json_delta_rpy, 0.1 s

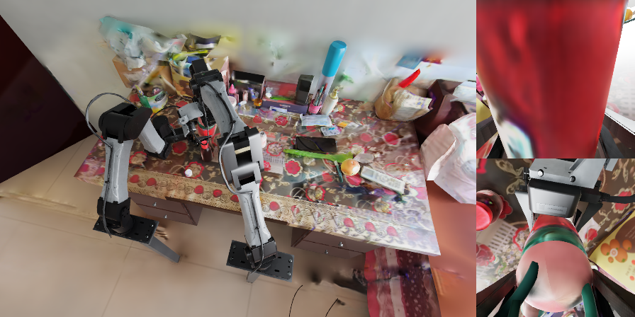R 415 56 175, 29 23 -93, 70 61 37, 67. L 450 84 60, 54 -84 -4, -80 -50 -34, 73. Camera -123 -194 809, 52 12 -85, 23 -97 0

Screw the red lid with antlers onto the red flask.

{"right": {"position": {"x": 1.9, "y": 1.4, "z": 0.5}, "rotation": {"roll": 0.4, "pitch": 1.1, "yaw": -2.6}, "grip": 0.62}, "left": {"position": {"x": -0.3, "y": 0.0, "z": -0.1}, "grip": 0.33}}
